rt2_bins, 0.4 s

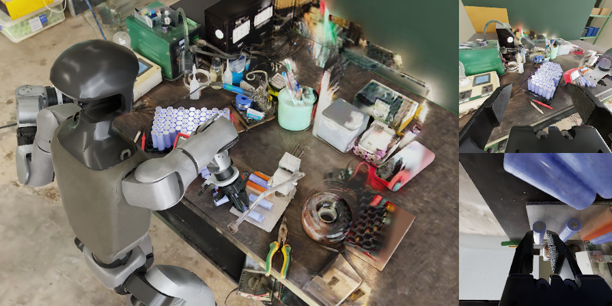R 246 -150 29, 7 -54 -84, 99 15 -2, 18. L 166 279 216, 90 -36 -25, -36 -93 3, 82. Camera -266 -571 1030, 47 44 -76, 68 -74 0

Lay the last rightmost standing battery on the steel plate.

0 128 128 128 127 128 129 154 128 128 128 128 128 128 0
